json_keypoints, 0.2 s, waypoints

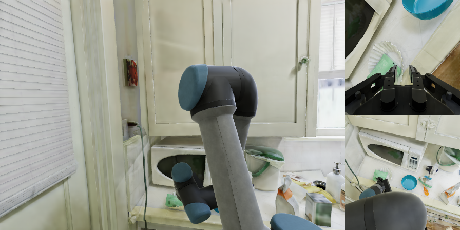R 466 -10 52, 44 -37 -82, -86 7 -50, 28. Camera -157 427 554, 85 -52 -9, -52 -85 -3
{"arm": {"points": [413.2, 34.0, 150.2, 487.0, -12.1, 64.2, 445.8, -8.6, 40.2]}}

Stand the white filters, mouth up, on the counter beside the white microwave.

{"arm": {"points": [417.1, 31.0, 143.0, 489.8, -15.1, 56.4, 451.0, -11.8, 33.7]}}
